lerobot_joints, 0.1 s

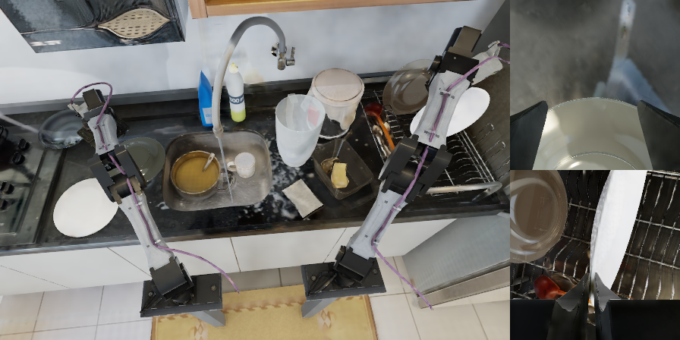R joints -35 121 133 -59 19 37, 415 -557 450, 35 -63 -69, -94 -27 -23, 4. L joints 24 153 141 -44 -17 -21, 547 513 217, 37 48 -79, 78 -63 -2, 87. Camera -164 17 1087, 52 -2 -85, -9 -100 -3
{"right_j1.pos": -34.8, "right_j2.pos": 121.0, "right_j3.pos": 133.4, "right_j4.pos": -59.1, "right_j5.pos": 18.8, "right_j6.pos": 37.5, "right_grip.pos": 4, "left_j1.pos": 23.7, "left_j2.pos": 152.9, "left_j3.pos": 140.8, "left_j4.pos": -43.9, "left_j5.pos": -16.7, "left_j6.pos": -21.5, "left_grip.pos": 100}

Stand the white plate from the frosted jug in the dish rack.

{"right_j1.pos": -34.4, "right_j2.pos": 118.2, "right_j3.pos": 126.4, "right_j4.pos": -55.1, "right_j5.pos": 18.3, "right_j6.pos": 37.0, "right_grip.pos": 0, "left_j1.pos": 23.9, "left_j2.pos": 154.1, "left_j3.pos": 138.1, "left_j4.pos": -39.2, "left_j5.pos": -16.1, "left_j6.pos": -21.1, "left_grip.pos": 100}
